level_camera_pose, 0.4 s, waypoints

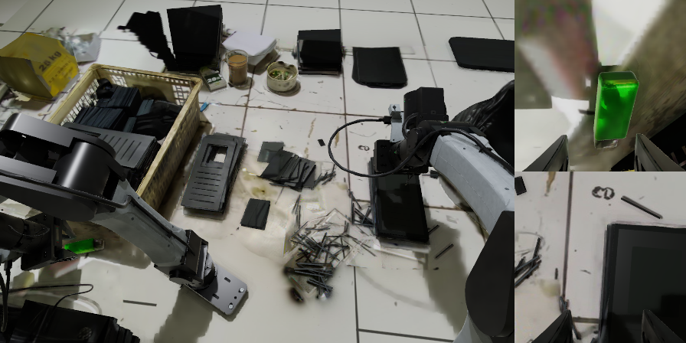R 291 598 445, 2 88 47, 100 0 -5, 46. L -402 670 273, 22 95 20, -29 -13 95, 43. Camera 717, 0 82 58, 100 0 0
R573649361502588547600500495046 L399668318522595520471487595043

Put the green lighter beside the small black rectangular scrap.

L399675321523595519473488595042
